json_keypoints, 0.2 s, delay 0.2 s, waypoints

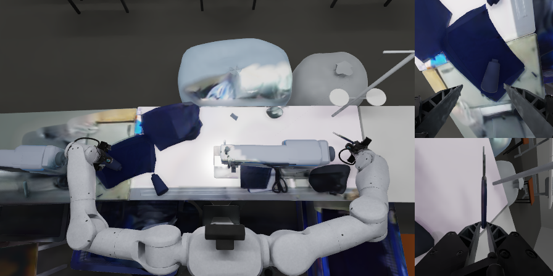R 441 -666 125, 59 -22 -78, 67 -42 62, 9. L 359 583 175, 13 5 -99, -95 30 -11, 78. Camera 145 18 1352, 26 5 -97, 1 -100 -5
{"right": {"points": [370.2, -640.1, 218.9, 431.0, -660.2, 116.4, 450.1, -672.0, 134.0]}, "left": {"points": [342.9, 578.0, 294.0, 312.3, 598.2, 169.7, 405.3, 568.8, 180.7]}}

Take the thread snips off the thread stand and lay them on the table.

{"right": {"points": [363.6, -631.9, 152.5, 410.8, -657.3, 44.7, 425.7, -665.8, 55.0]}, "left": {"points": [340.9, 591.7, 245.9, 310.3, 635.9, 128.0, 396.6, 590.3, 128.9]}}
